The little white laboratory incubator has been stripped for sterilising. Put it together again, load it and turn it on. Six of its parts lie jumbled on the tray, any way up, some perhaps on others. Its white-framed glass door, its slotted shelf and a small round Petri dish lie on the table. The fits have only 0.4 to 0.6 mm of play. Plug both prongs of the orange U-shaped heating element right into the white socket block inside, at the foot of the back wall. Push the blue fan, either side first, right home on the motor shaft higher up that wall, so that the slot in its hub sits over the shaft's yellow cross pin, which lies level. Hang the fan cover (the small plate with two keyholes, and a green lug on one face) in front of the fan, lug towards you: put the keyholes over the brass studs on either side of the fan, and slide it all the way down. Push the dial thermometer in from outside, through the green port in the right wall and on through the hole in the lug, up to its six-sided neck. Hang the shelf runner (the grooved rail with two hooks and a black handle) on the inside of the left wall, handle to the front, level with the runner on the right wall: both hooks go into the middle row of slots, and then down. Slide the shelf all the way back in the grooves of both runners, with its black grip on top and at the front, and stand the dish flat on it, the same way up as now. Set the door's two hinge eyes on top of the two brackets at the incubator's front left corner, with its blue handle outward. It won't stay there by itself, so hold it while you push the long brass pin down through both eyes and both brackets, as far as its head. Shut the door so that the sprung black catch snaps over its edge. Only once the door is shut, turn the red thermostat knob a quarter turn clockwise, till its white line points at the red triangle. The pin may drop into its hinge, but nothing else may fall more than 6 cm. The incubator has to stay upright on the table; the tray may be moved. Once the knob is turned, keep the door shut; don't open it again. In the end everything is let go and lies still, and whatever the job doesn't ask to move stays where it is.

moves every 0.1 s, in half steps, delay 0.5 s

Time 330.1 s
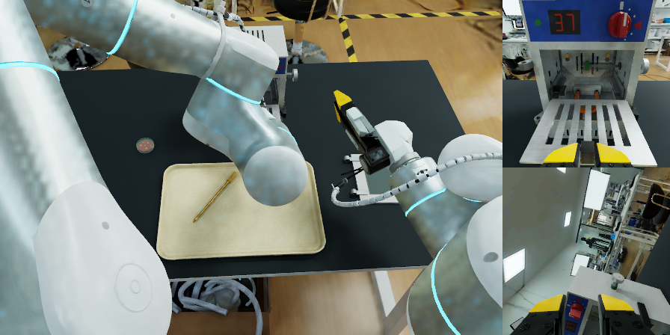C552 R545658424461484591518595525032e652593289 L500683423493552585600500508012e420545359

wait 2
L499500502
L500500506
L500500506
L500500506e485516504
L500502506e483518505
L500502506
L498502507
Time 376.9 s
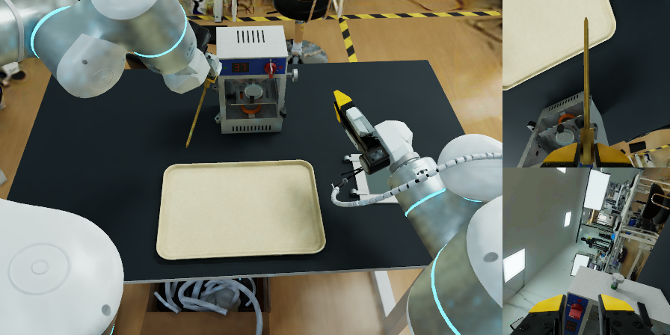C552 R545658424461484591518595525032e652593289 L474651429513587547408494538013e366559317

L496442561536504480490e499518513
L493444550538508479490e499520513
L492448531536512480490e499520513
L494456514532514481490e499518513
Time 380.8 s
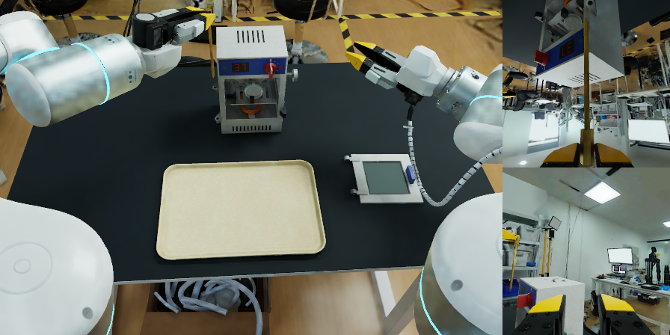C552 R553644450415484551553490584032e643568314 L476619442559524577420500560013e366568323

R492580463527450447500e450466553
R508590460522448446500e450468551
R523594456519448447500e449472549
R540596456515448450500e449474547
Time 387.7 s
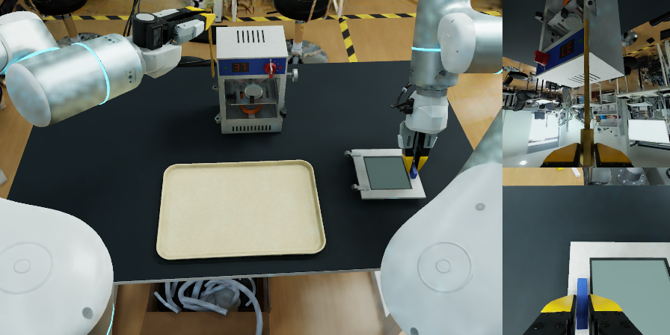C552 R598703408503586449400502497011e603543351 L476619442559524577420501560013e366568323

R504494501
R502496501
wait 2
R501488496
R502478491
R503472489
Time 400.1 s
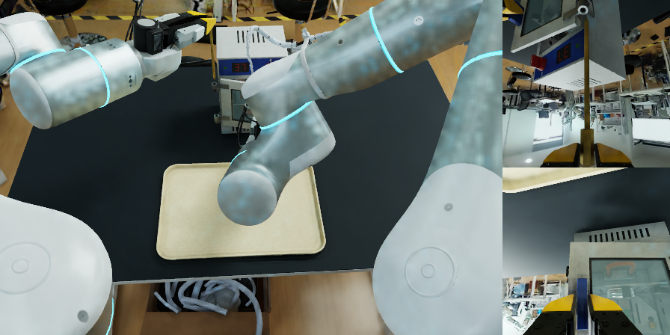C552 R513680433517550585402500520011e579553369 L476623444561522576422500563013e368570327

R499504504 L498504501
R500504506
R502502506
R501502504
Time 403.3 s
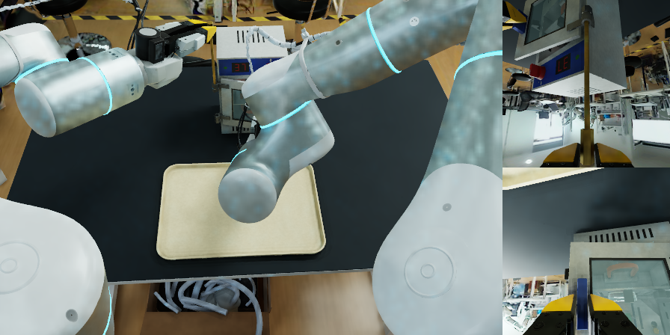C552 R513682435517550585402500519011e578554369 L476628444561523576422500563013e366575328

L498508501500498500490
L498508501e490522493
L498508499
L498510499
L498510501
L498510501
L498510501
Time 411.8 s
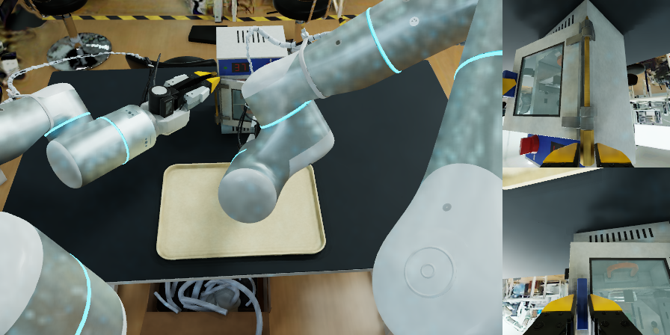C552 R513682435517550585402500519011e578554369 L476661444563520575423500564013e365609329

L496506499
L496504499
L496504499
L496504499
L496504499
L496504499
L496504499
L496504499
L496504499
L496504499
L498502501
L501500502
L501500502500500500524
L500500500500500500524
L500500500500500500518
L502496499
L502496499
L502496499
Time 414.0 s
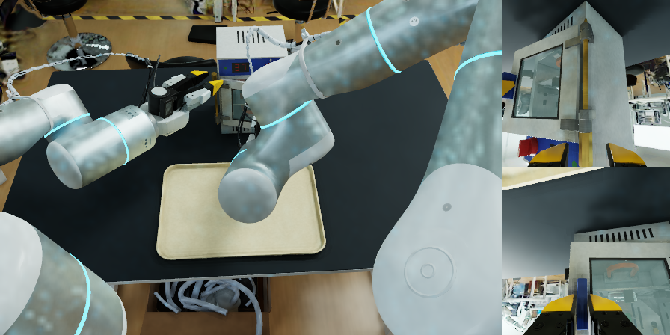C552 R513682435517550585402500519011e578554369 L476662444562520576423499564035e365609329

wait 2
L488496487e494490493
L467490462499504498500e483474476
L459500451e478470467
L470496475e485482477
L492496492
L501502496
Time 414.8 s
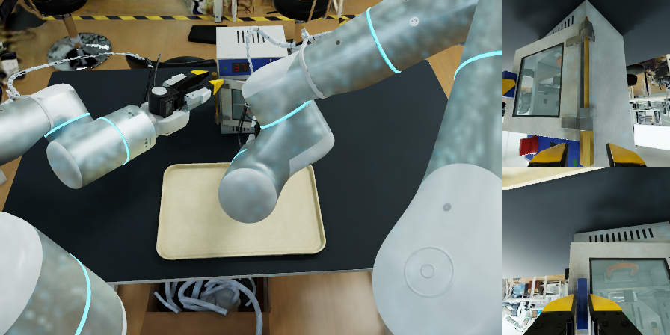C552 R513682435517550585402500519011e578554369 L476660444562520576423499564035e365609329

hold
hold
hold
hold
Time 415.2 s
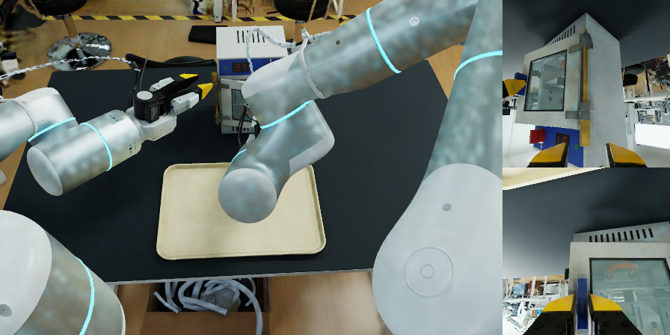C552 R513682435517550585402500519011e578554369 L470659438564520575424500565035e362605325

R500498508499494498491
R502498514499490498491
R502498516500488500491
R501498510500492500491
R501498510500494500491
R501498512500492500491
R502498514500490500491
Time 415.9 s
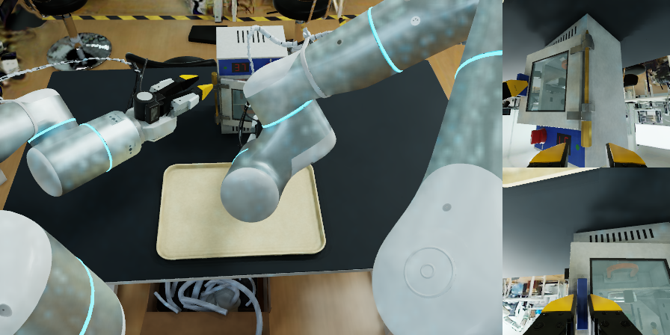C552 R513682436515551585401501517011e579553369 L471659437564520574424500565035e362605325

R501498512500490500491
R500498508502494499491
R500498508502494499491
R500498508500494500491
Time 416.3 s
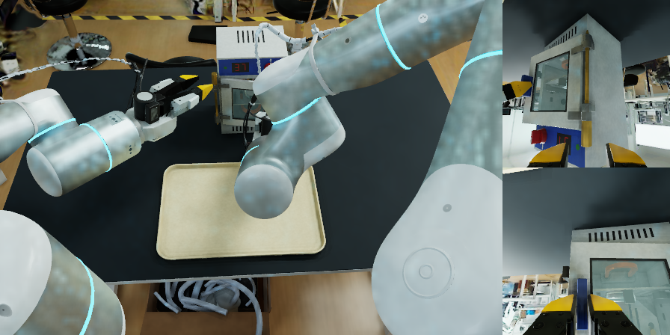C552 R514682438510551586401500512011e580551368 L471659437564520574424500565035e362605325

R500498506
R500498506500496500491
R500498508500494500491
R500498508500494500491
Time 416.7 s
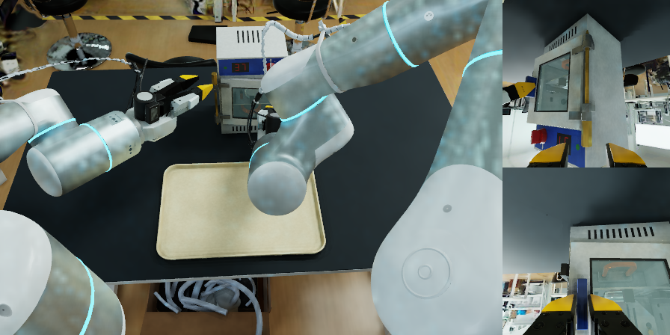C552 R514682440506550586400501506011e581550366 L471659437564520574424500565035e362605325

R500498508500494500491
R500498508502494499491
R501498510502494499491
R500498508500494500491
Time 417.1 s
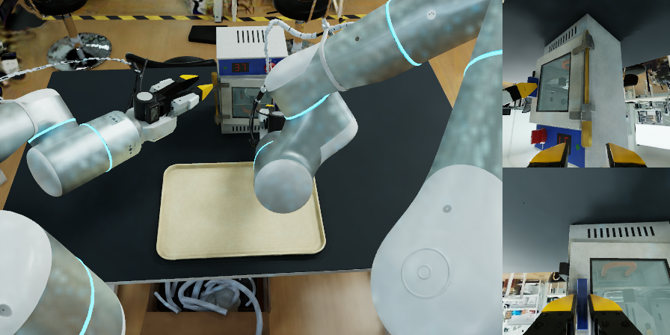C552 R514682441503551586400500504011e582549366 L471659437564520574424500565035e362605325

R500498508500494500491
R500498508500494500491
R500498506
hold
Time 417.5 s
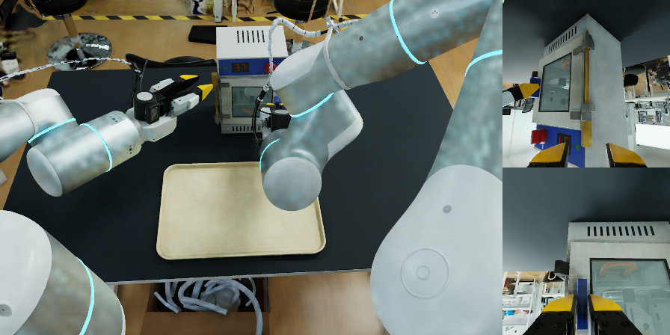C552 R514682443499550586400501499011e582549365 L471659437564520574424500565035e362605325

hold
hold
R500500500
hold
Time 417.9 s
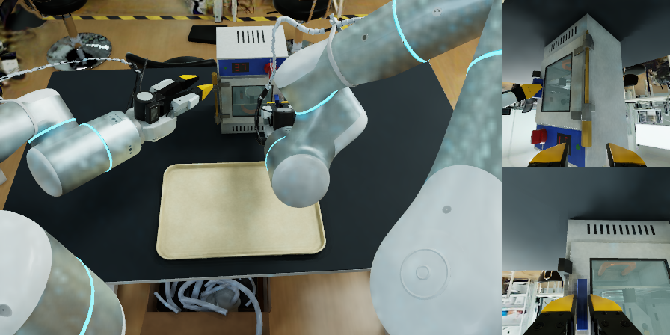C552 R514682444496551586400500495011e582548365 L471659437564520574424500565035e362605325

R500500500500500500521
R500500500500500500521
R500500500500500500516
hold
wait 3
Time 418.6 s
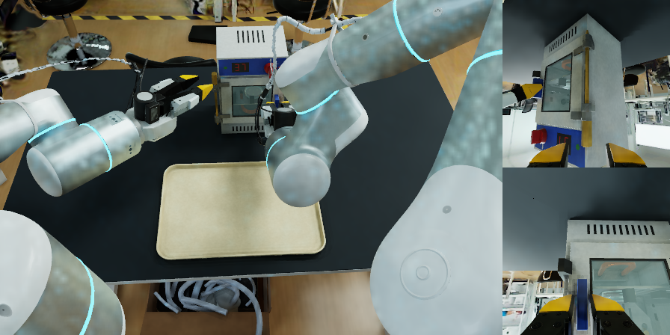C552 R514682444496551586400500495021e583548365 L471659437564520574424500565035e362605325

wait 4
R500488484e508492492
R502464441e528474474
R505440407e545458454
R504446418e542462457
R501468460e523480477
R502486493
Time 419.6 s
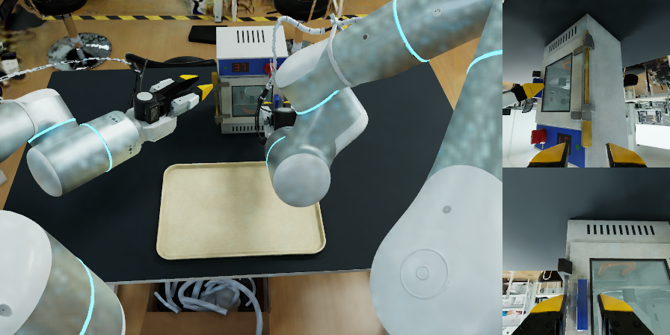C552 R514682444496551586400500495030e583547364 L471659437564520574424500565035e362605325

R504492505
R502492506
R502492506
R502494506
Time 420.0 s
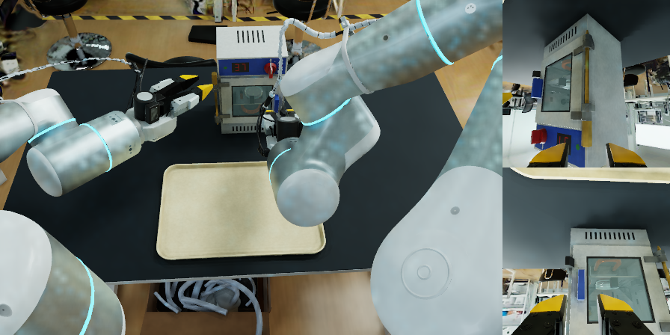C552 R514675429496551586400501495030e589542359 L471659437564520574424500565035e362605325

R501496504
R501496502
hold
hold
hold
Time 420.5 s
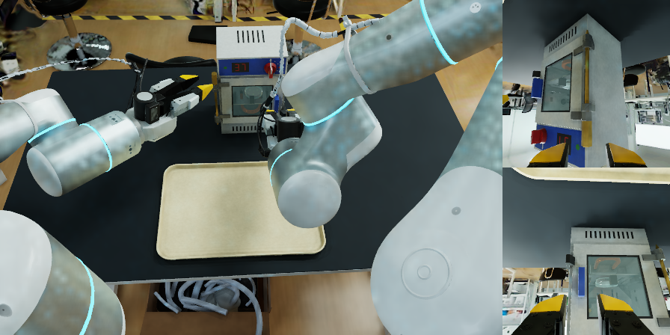C552 R515674429496551586400500495030e589542358 L471659437564520574424500565035e362605325

hold
R495480504e509492489
R486440510e527476470
R483426513e533472462
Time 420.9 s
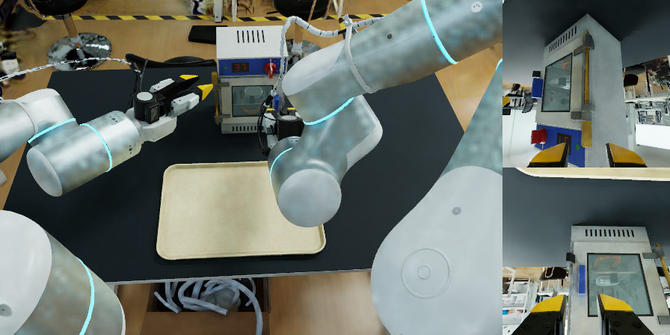C552 R515673429496551586400500495030e590541357 L471659437564520574424500565035e362605325

R491450511e520484476
R499486502
R499502496
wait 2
R498496501e508504498
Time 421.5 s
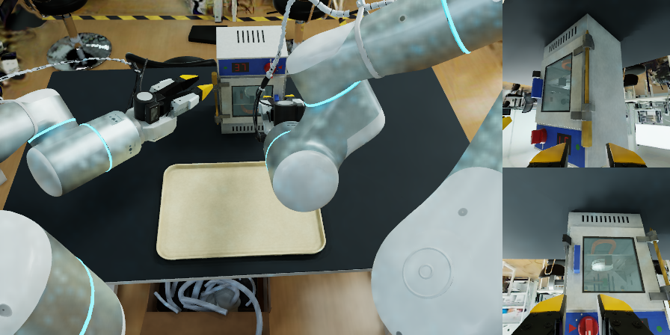C552 R512664431496551586400501495030e594538353 L471659437564520574424500565035e362605325

R495482505e533516493
R494466514499502498500e564534484
R497454519498506501500e588554480
R498450521496506501500e599572475
R503454518492504502500e600586470
R506466515490504503500e593592468
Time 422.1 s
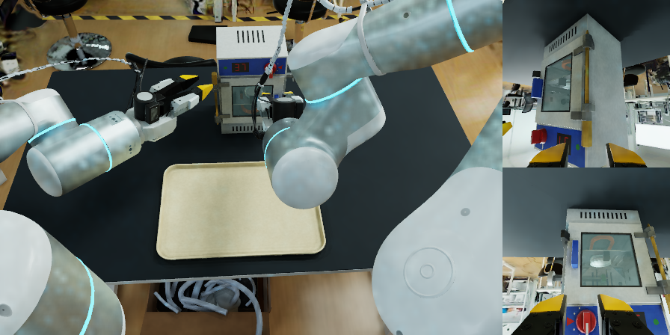C552 R512663431496551586400501495030e595538352 L471659437564520574424500565035e362605325

R510476512490502503500e577590472
R505486505490500503500e556576478
R507494502493502504500e533550485
R505500503e513522494
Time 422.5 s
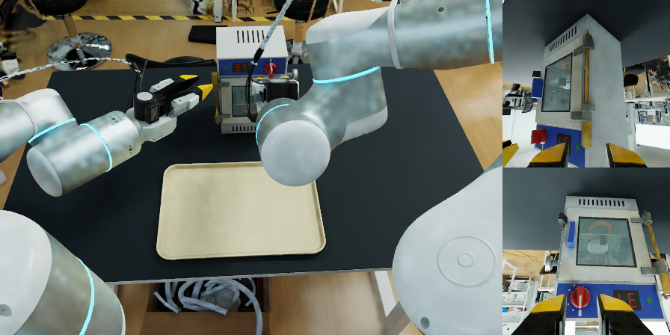C552 R509653434497553585400503495030e612550348 L471659437564520574424500565035e362605325

R502502501
R502502501
hold
hold
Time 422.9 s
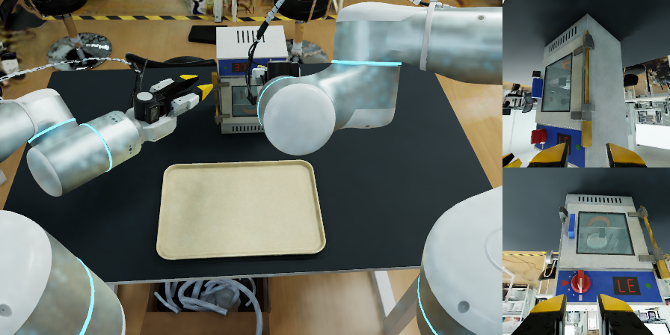C552 R509649435497558581400502495030e626566343 L471659437564520574424500565035e362605325

R502510506500500500495
R500516508500500500495
R498516509500500500494
R490516507498498501494
R490514507
R492514508
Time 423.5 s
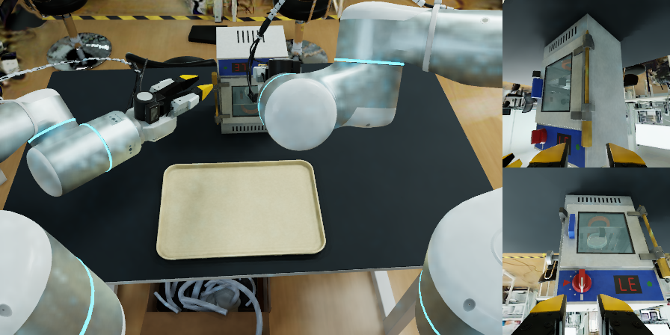C552 R510648436497559581400501496030e628568343 L471659437564520574424500565035e362605325

R491512505
R491510505
R491510505
R489508505
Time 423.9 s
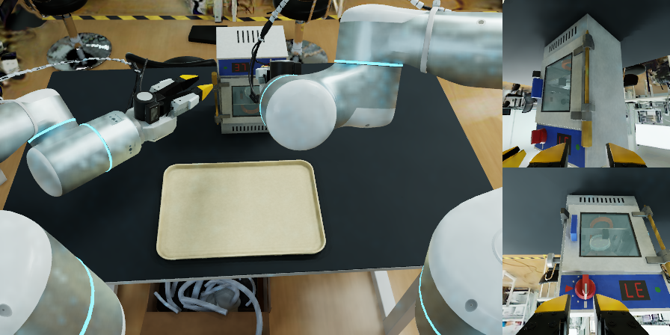C552 R511651438497559580400501496022e627569344 L471659437564520574424500565035e362605325

R491508505
R491508505
R493506504
R490506503
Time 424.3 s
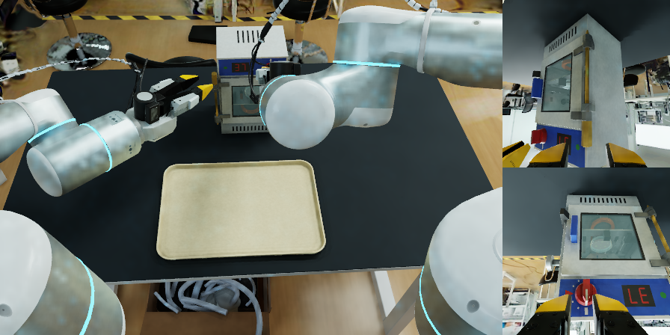C552 R511653439497560580400501496021e626570345 L471659437564520574424500565035e362605325

R490506503
R490506503
R491506505
R491506505
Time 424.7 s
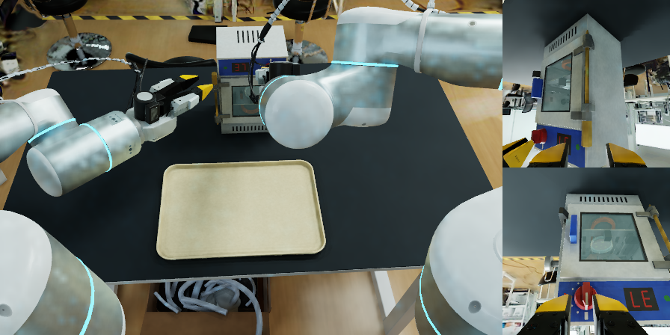C552 R511655441497560580400501496021e626570346 L471659437564520574424500565035e362605325

R491506505
R491506505
R491506505
R491508505
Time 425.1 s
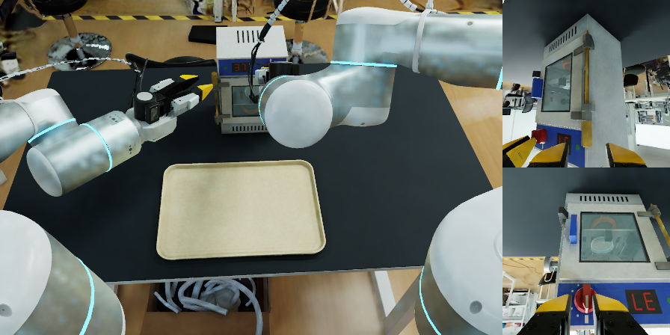C552 R511655442497560580400501496021e625571346 L471659437564520574424500565035e362605325

R490506501500498500495
R491502498500500500495
R491500496500500500494
R491500498500498500494
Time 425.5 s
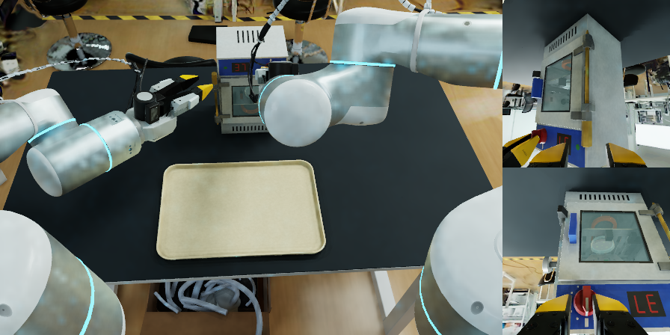C552 R510656443497560580400501496021e625571347 L471659437564520574424500565035e362605325

R493502498500498500495
R496502499500500500495
R498502499500500500495
R498500501500500500495
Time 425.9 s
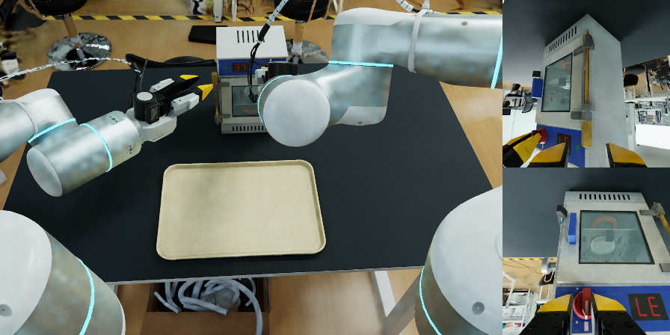C552 R510657444498560580400501497017e624571348 L471659437564520574424500565035e362605325

R500500500500500500495
R500500500500500500495
R500500500500500500495
R500500500500500500507
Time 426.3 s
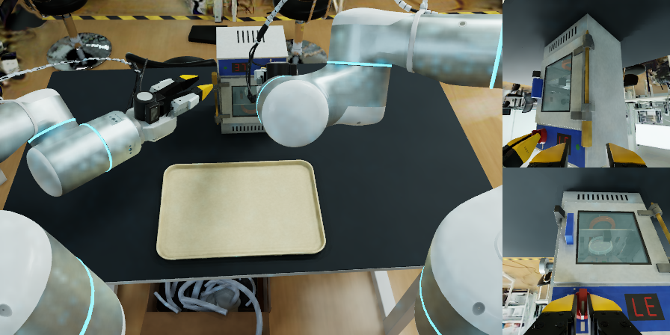C552 R509657444497560580400501496009e624571348 L471659437564520574424500565035e362605325

hold
hold
hold
R500500500500500508500
R498500501499500519500
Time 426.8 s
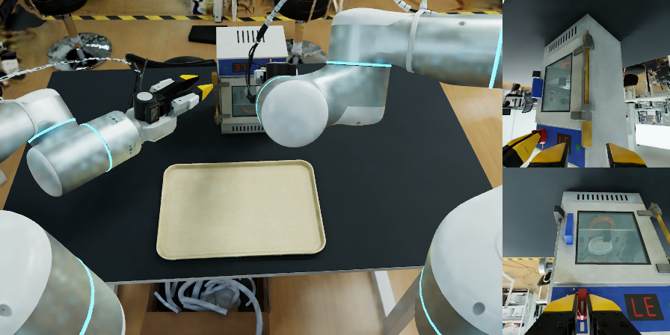C552 R509657444497560580400501496008e624571348 L471659437564520574424500565035e362605325

R500500500498500523500
R500500500498500523500
R502498499498500521500
R502498499500500521500
R502500499500500523500
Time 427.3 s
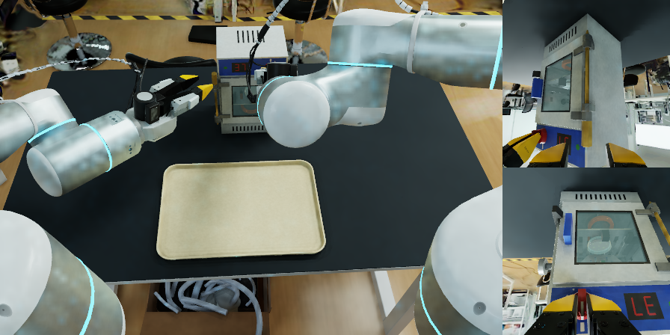C552 R509657444495559580400497496009e624572348 L471659437564520574424500565035e362605325

R502500499498500523500
R502500499498500523500
R502500499498500523500
R502500499498500521500
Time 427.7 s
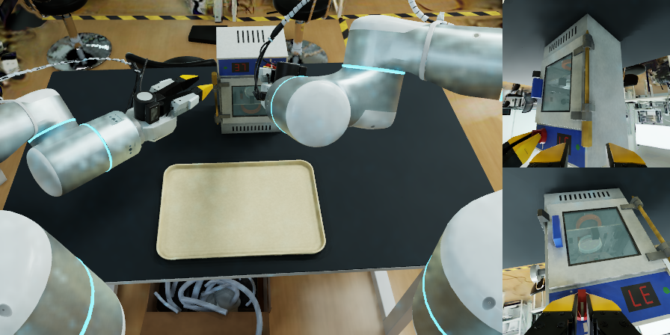C552 R509657444486559580402481496009e629577344 L471659437564520574424500565035e362605325

R502500499498500521500
R502500499498502523500
R504500499500502523500
R504500499500500523500
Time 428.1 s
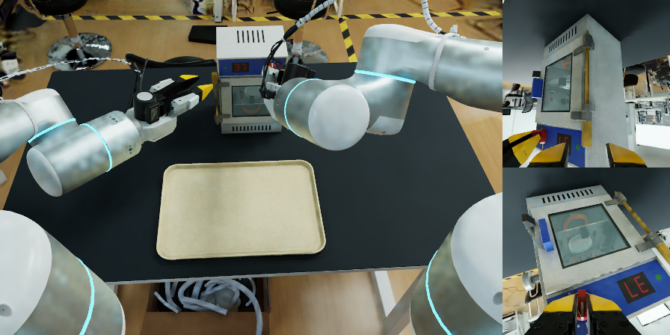C552 R509657444477557579406467496009e632583341 L471659437564520574424500565035e362605325

R504500499498500523500
R504502501498500521500
R504502501498502521500
R504502501498502523500
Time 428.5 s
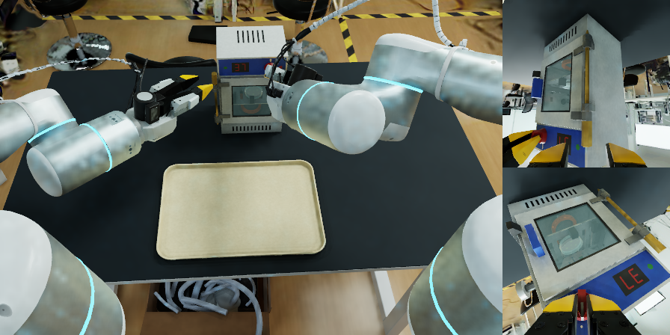C552 R509657444468553579413451497009e636590338 L471659437564520574424500565035e362605325

R504502499498500523500
R504502501498500521500
R504502501498502521500
R504502501498502521500
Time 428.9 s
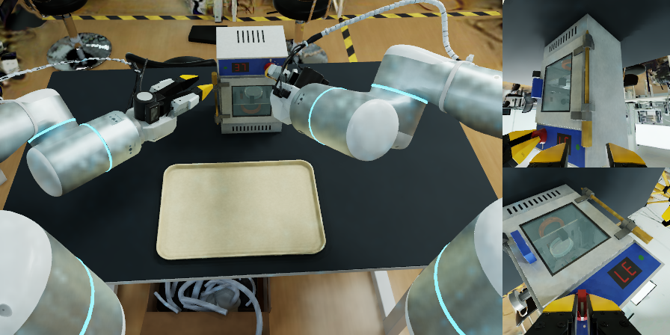C552 R508657444459548578422438497009e638597335 L471659437564520574424500565035e362605325

R504502501500502523500
R504504501500502523500e500556479
R504504501498500521500
R504504501498500521500
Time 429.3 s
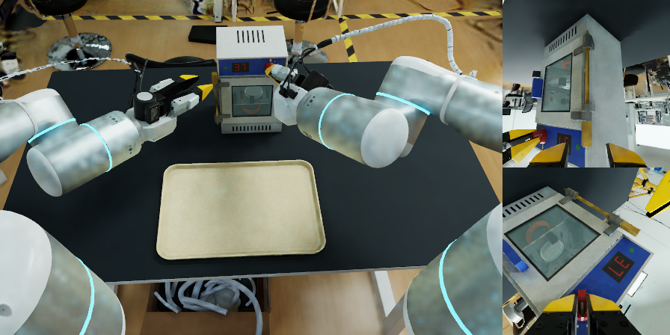C552 R508657444452541577432426498009e639605332 L471659437564520574424500565035e362605325

R504504501498502521500e495554481
R504504501498502523500e494560479
R506504500496502524500
R506506500496502522500
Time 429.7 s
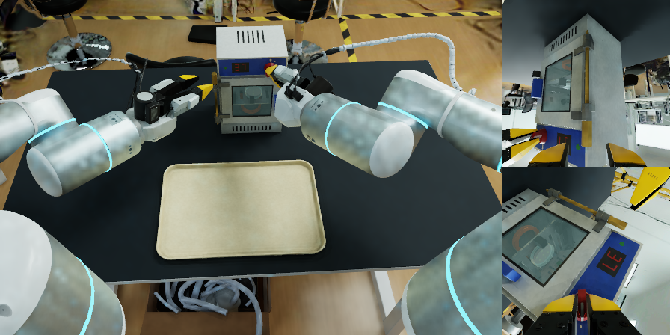C552 R508656444447534578445416498009e639615329 L471659437564520574424500565035e362605325

R506506500498502521500
R506506500498500523500
R506506500498500521500
R504506501498502521500e484546488
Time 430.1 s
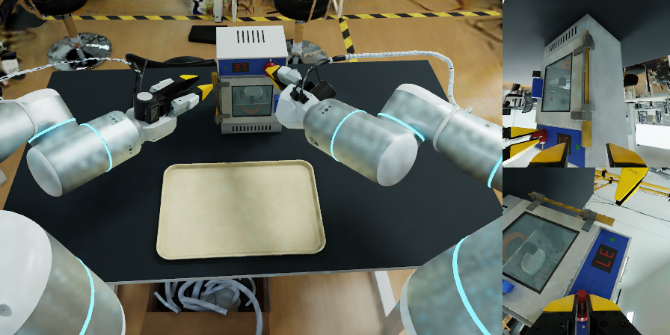C552 R508656444442526577459409499009e637624327 L471659437564520574424500565035e362605325

R504506501498502521500e482550486
R504508501496502522500
R504508501496502522500
R504508501498502523500
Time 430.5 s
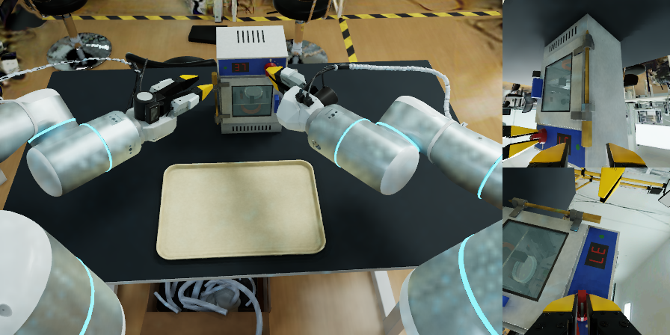C552 R508656444438517577474403500009e635632325 L471659437564520574424500565035e362605325

R504508501498502521500
R504508501497500511500
R504508501
R504508501
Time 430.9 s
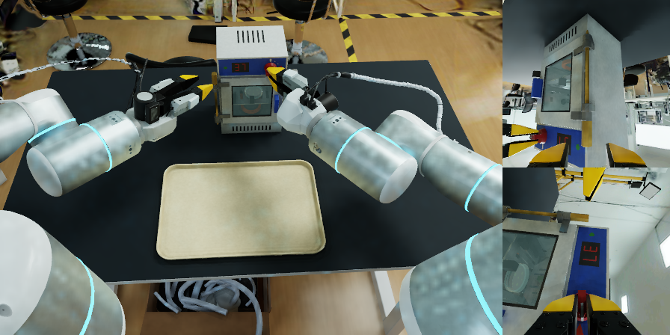C552 R508656444436508577489401501009e632640324 L471659437564520574424500565035e362605325

R504508501
R504508501
R504508501
R504508501
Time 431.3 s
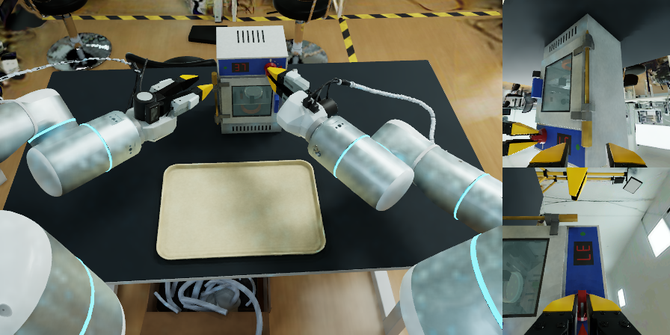C552 R508656444436501577501400502009e629645323 L471659437564520574424500565035e362605325

R504508501
R504508501
R504508501
R504508501
R504508501
R504508501
R504508501500502500522
R504508501500502500522
R504506501498502501514
R506504500
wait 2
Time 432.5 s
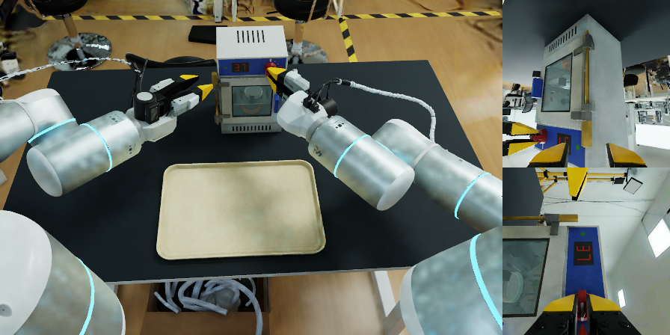C552 R508656444436501577501400502012e629644323 L471659437564520574424500565035e362605325

hold
hold
hold
hold
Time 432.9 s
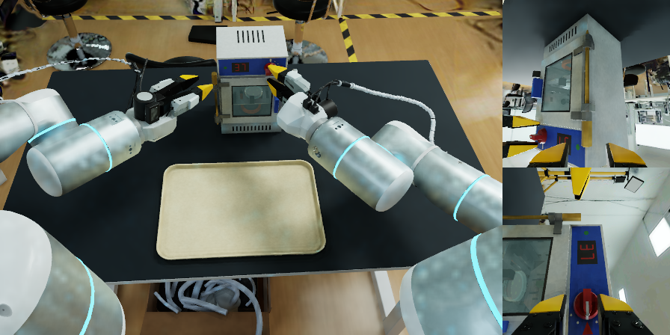C552 R508657444436502577501400503030e629645323 L471659437564520574424500565035e362605325

hold
R520502476e516490481
R555500431e544474436
R571500418e553468421
R545504452e531480454
R510504485
R497500497
hold
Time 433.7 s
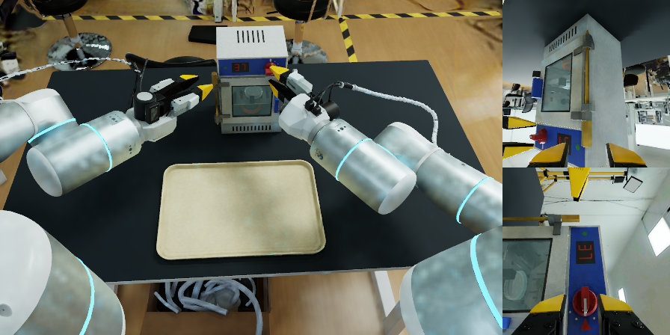C552 R511656440436501577501400503030e631645320 L471659437564520574424500565035e362605325

hold
hold
hold
hold
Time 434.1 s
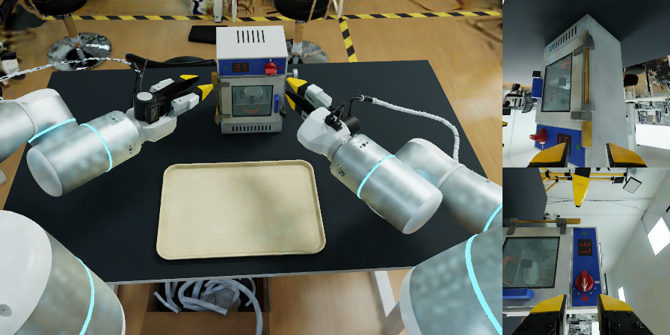C552 R519657432437502578501400503030e636641311 L471659437564520574424500565035e362605325

hold
hold
hold
hold
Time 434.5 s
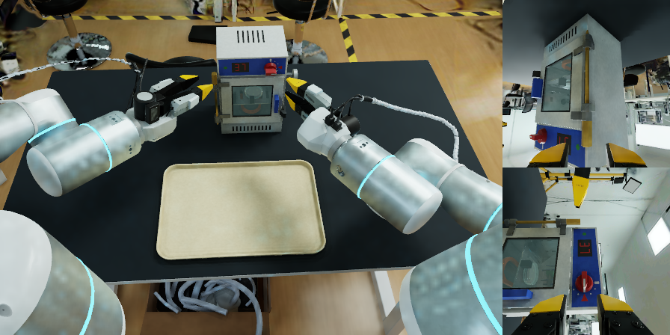C552 R518657432437502577501400503030e636641311 L471659437564520574424500565035e362605325

hold
hold
hold
hold
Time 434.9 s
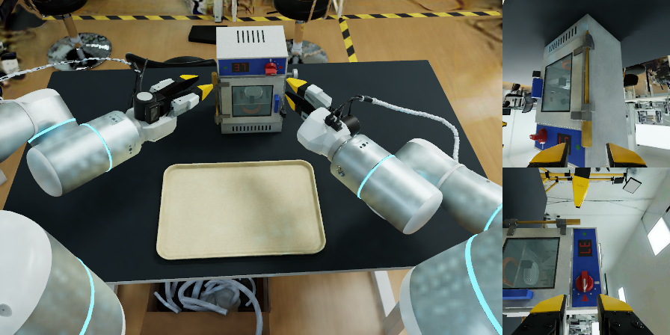C552 R519657432437502577501400503030e636641311 L471659437564520574424500565035e362605325

hold
hold
hold
hold
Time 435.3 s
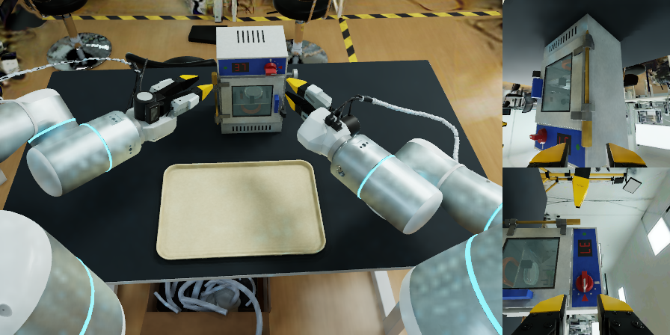C552 R519657432437502577501400503030e636641311 L471659437564520574424500565035e362605325

done
